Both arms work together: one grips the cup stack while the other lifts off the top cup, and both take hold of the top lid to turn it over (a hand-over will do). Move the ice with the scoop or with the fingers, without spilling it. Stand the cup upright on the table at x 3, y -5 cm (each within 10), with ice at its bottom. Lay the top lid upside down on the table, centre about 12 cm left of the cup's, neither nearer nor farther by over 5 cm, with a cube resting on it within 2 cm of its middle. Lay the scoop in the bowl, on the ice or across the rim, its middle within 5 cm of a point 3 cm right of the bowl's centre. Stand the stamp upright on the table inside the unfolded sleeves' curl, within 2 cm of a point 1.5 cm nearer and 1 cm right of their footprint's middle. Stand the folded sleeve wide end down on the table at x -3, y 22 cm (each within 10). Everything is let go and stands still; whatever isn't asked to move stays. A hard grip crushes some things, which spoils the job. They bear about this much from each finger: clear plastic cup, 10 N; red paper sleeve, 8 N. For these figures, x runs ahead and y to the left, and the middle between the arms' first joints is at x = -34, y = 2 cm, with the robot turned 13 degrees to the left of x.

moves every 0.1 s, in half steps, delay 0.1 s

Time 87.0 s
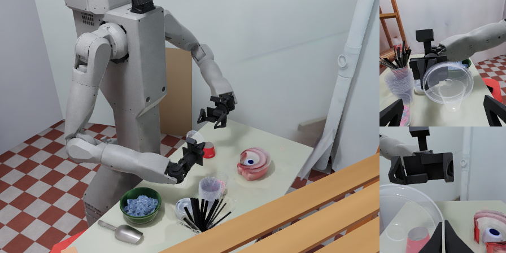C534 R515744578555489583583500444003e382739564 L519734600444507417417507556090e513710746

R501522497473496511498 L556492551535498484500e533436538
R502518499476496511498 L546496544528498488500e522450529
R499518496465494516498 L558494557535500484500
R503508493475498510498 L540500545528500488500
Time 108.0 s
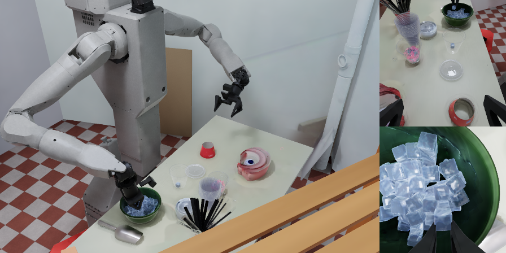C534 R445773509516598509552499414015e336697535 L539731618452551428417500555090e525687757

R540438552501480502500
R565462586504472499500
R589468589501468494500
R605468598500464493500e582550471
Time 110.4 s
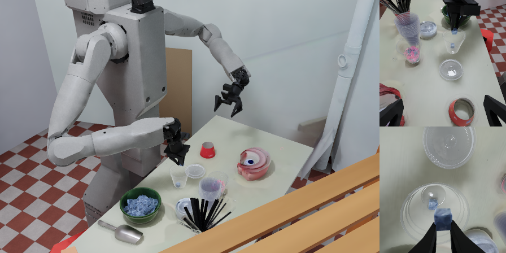C534 R489763562517598508591488461015e376717528 L539731618452551428417500555090e525687757

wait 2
R500520500
R502540499
R501552502
R495556511e489526537
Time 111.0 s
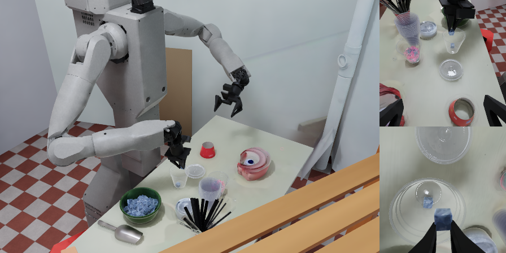C534 R490767560518598506590486460015e375718529 L539731618452551428417500555090e525687757

R496556515e489528541
R496556515
R497542509
R497530507
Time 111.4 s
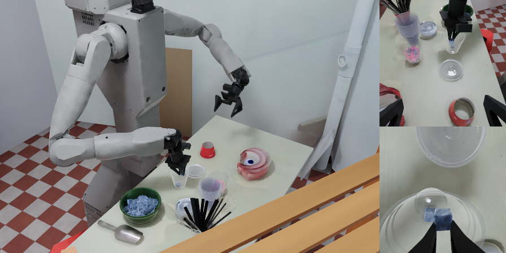C534 R490777560517598507591487460015e374722534 L539731618452551428417500555090e525687757

R497524507
R498524508
R497516509e495512521
R497508509e495510518
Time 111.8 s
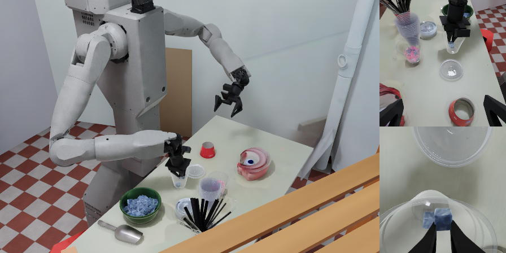C534 R490782560517598507591487460015e374723536 L539731618452551428417500555090e525687757

R498504511
R498502508
R499500506
R501500504
R499502506
R498502504
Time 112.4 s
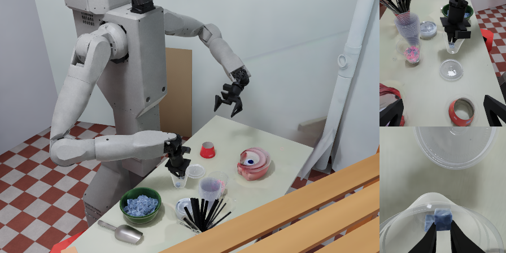C534 R489782561517598507591488460015e374724538 L539731618452551428417500555090e525687757

hold
hold
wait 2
R500500500500500500506
R502500499500500500506
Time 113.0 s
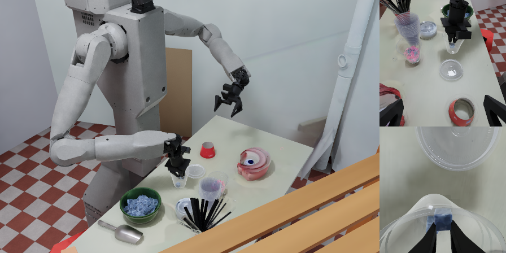C534 R489783561516598508591488460016e373724538 L539731618452551428417500555090e525687757

R502500499500500500505
hold
hold
hold
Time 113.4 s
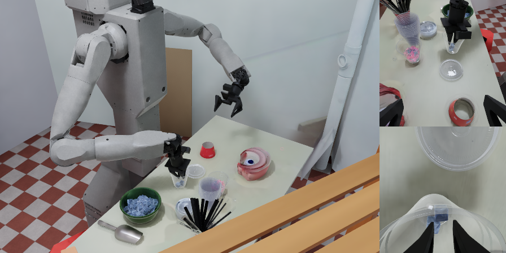C534 R489783561517598508591488460021e373724538 L539731618452551428417500555090e525687757

R500490500
R500480500
R501468497
R502458496
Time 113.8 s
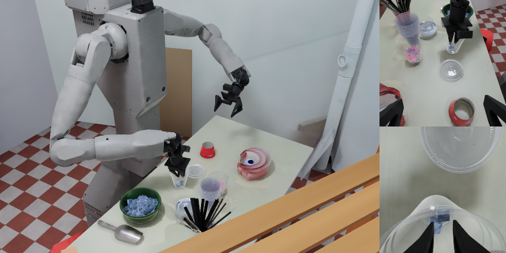C534 R489781563516598509591489461021e374724538 L539731618452551428417500555090e525687757

R503442491
R502432489e503490486
R496412483513522494507e482492498
R489398483529542493507
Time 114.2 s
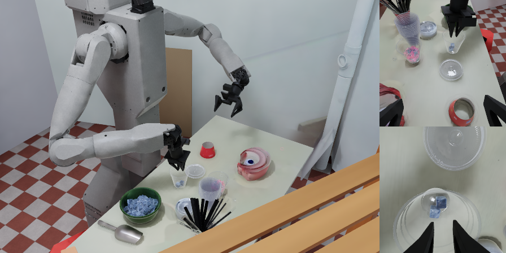C534 R490765561519598511589488455024e372722536 L539731618452551428417500555090e525687757

R447438464535548495500
R412484448535546498500
R383514427525538505500e368476558
R362516403512534511500e363456547
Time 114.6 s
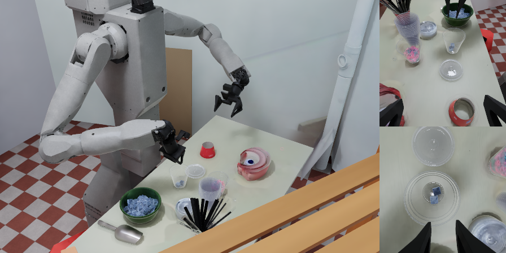C534 R483756555526594523575496434027e362720539 L539731618452551428417500555090e525687757

R348518375502528513500e361438533
R335520363494524516500e360422525
R323526356491522518500e362412521
R313526348487520521500e366406520
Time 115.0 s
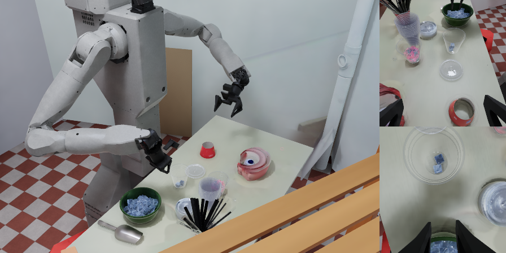C534 R468758540525595520567498426027e348715543 L539731618452551428417500555090e525687757

R315532347486520522500e378408520
R317536346484518523500e390412519
R346556375487514521500e415436521
R376572405491510516500e439458524
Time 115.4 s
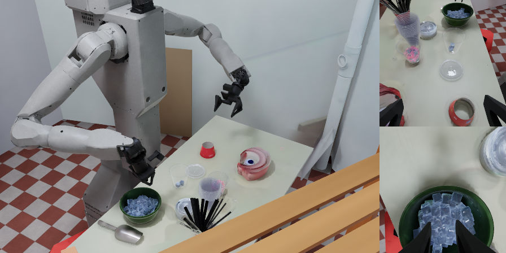C534 R451761523520597513562498421027e336708546 L539731618452551428417500555090e525687757

R416574443496506512500e466480521
R459562486501504509500
R496526508
R506502498
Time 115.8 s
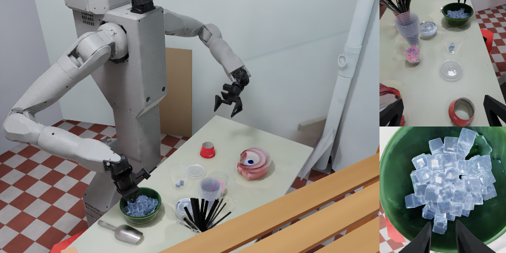C534 R439773517513598512559501420027e331704548 L539731618452551428417500555090e525687757

R504496492
R504496495
R502498496
R502498496
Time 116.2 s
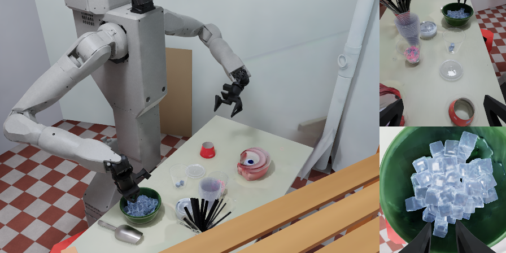C534 R439773516514598511559501419027e331705549 L539731618452551428417500555090e525687757

R502498496
R503498498
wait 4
R500518500
R500534500
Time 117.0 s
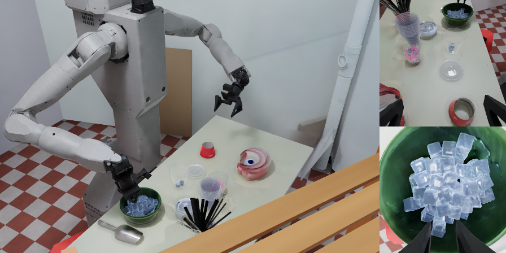C534 R440773516514598510559500419027e332705549 L539731618452551428417500555090e525687757

R500538500
R499536503
R501526502
R500518500
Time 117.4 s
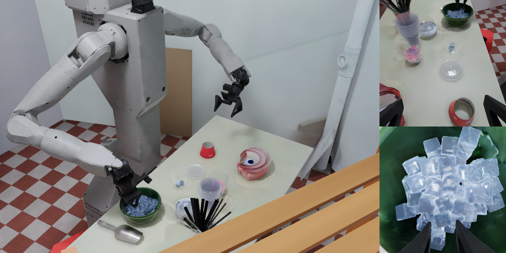C534 R440780516514598510559500420027e333707550 L539731618452551428417500555090e525687757

R500516500
R501518502
R501512504500498500485
R499504503500498500485
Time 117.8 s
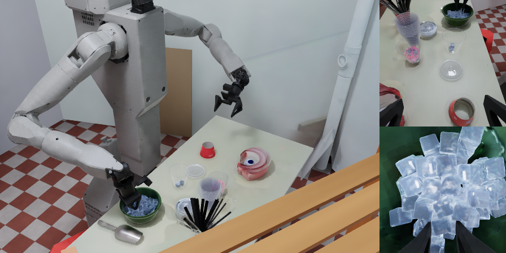C534 R440782516514598510559500420023e333708550 L539731618452551428417500555090e525687757

R500502500500500500493
R500502500500500500495
R500502500500500500495
R498502501500500500495
R500500500500500500505
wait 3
R498480501
R498460501
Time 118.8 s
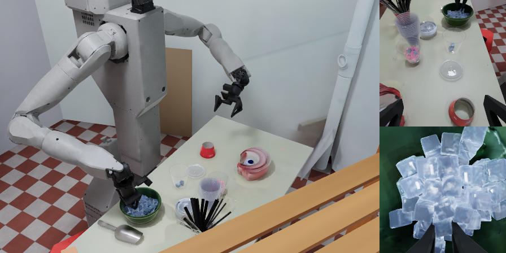C534 R440782516514598510560500420018e333707550 L539731618452551428417500555090e525687757

R503426501
R501408504
R521416524500492500500
R540436545502484499500
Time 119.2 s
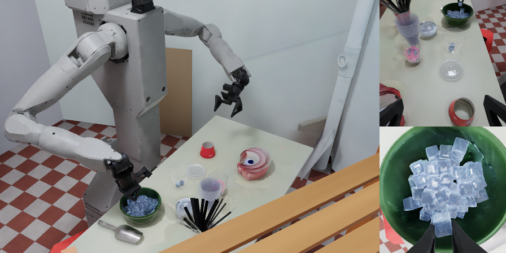C534 R441768516515598510560499420018e332705547 L539731618452551428417500555090e525687757

R568462575503476498500
R591468581502472496500
R604470589501470494500
R615466591499468496500e598538446
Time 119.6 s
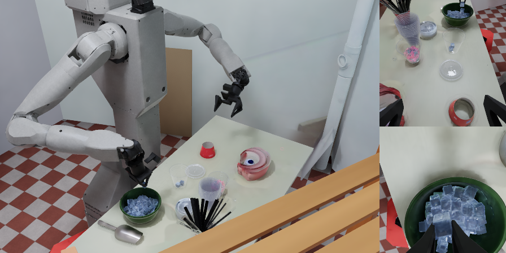C534 R452763531513598516571502429018e338705541 L539731618452551428417500555090e525687757

R628464604501464494500e620548448
R639464621501458494500e643558452
R652462636503454493500e667566455
R668460652503450493500e692572460
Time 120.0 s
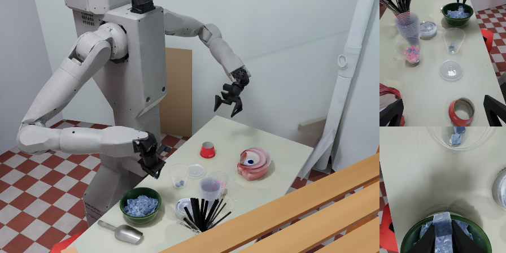C534 R465761542512598518580501440017e351710535 L539731618452551428417500555090e525687757

R658478645498452497500e692564460
R650496633490456499500e692556462
R624510609485462503500e670540462
R600524584480470506500e647528464
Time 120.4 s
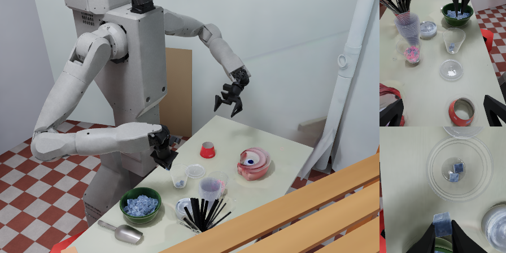C534 R476760553510597520586501450017e362716533 L539731618452551428417500555090e525687757

R580520564482476505500e618518471
R561512544485482503500e590510476
R544502526490490499500e561506483
R527494508494496499500e532502490
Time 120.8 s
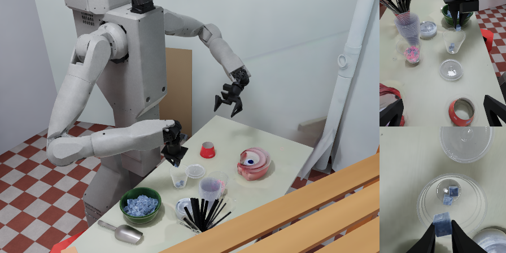C534 R485764562506599514591500459017e375719530 L539731618452551428417500555090e525687757

R511492495
hold
R497500499
R496502501
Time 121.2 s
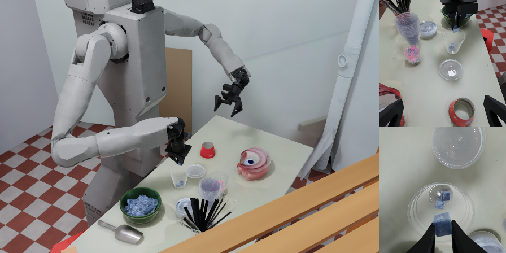C534 R488763563507599513592499460017e379719530 L539731618452551428417500555090e525687757

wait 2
R496520501
R494540502
R494554502
R493558507
R497554509
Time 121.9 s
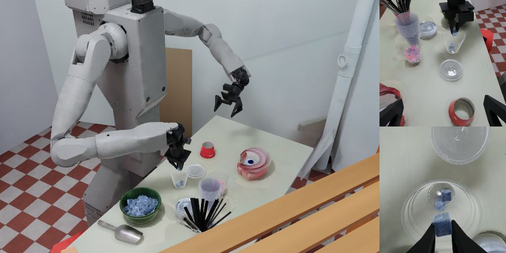C534 R487771561507599511591499459017e378720531 L539731618452551428417500555090e525687757

R499552510e497510514
R500542507e499508510
R501530504
R501522504
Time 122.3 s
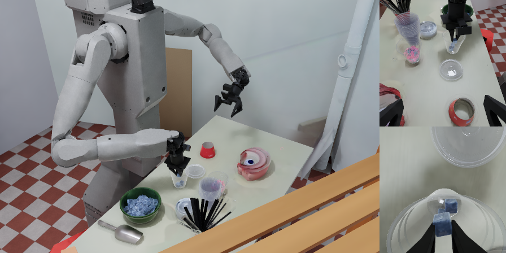C534 R486780562506599512591499459017e377722534 L539731618452551428417500555090e525687757

R502520506
R499514506
R502506506
R502502506
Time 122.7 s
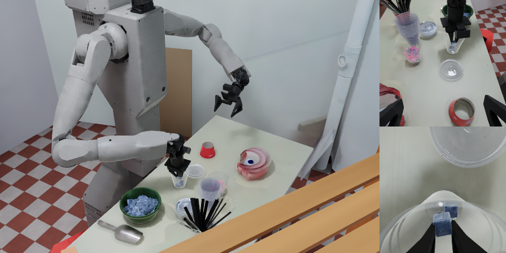C534 R486782561506599512591499459017e377723534 L539731618452551428417500555090e525687757

R502500506
R502500503
R502500503
R501500504
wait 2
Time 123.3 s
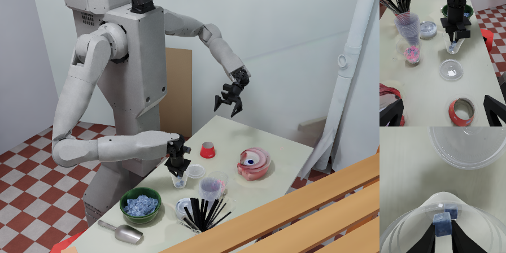C534 R487782562506599512591499459017e377723535 L539731618452551428417500555090e525687757

hold
hold
R500500500500500500514
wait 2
R500500500500500500492
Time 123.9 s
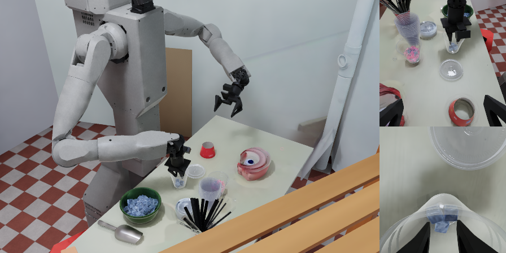C534 R487782562506599512591499459030e377723535 L539731618452551428417500555090e525687757

R500500500500500500491
R500500500500500500495
hold
hold
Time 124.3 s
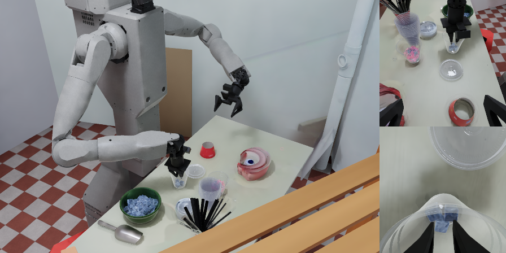C534 R487782562506599512591499459021e377723535 L539731618452551428417500555090e525687757

hold
R500492500
R500482500
R501468497
R502456499
R504442492
R505430487
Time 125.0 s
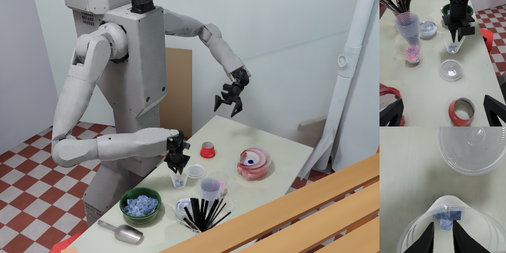C534 R486776565505599514592501460021e376721533 L539731618452551428417500555090e525687757

R501410480510522491508
R494396477520542484508
R458434449522550483500
R421486444527548487500
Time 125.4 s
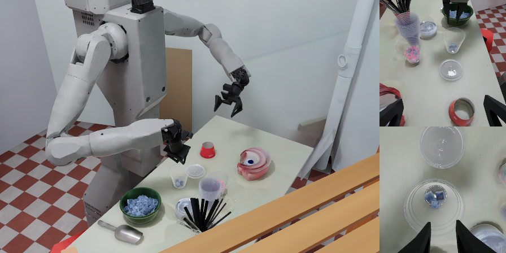C534 R487755558520596519581495441028e370718532 L539731618452551428417500555090e525687757

R402514416519528497500e369470545
R397512379509514499500e379448517
R392512344498498504500e393422485
R385518326490486509500e409402458
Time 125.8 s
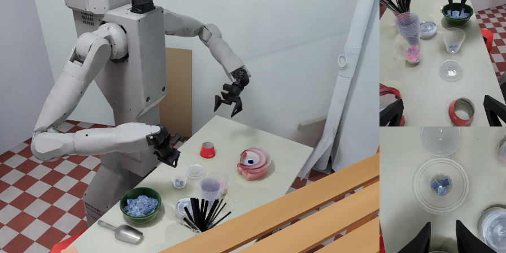C534 R478757550523594526576499435028e358715535 L539731618452551428417500555090e525687757

R387526325483480514500e427396445
R398524342484476516500e450402444
R418524372486476514500
R436526394486480512500
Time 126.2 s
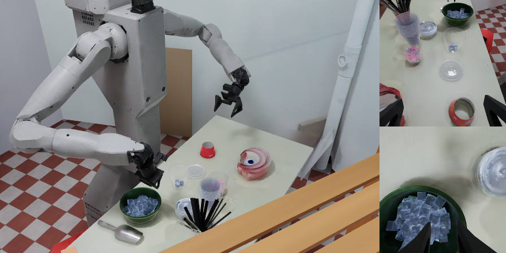C534 R459761516513597518586499448028e346699527 L539731618452551428417500555090e525687757

R462540436491490508500
R480554470
R494552494
R502540499
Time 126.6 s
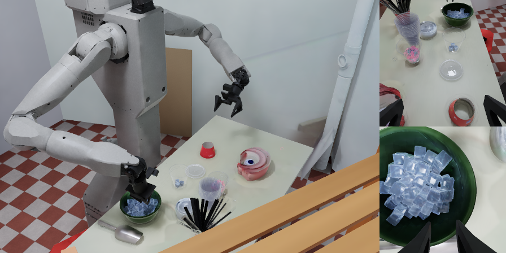C534 R453769509508598516588501453028e345694525 L539731618452551428417500555090e525687757

R506514494
R507498493
R504496492
R504496492
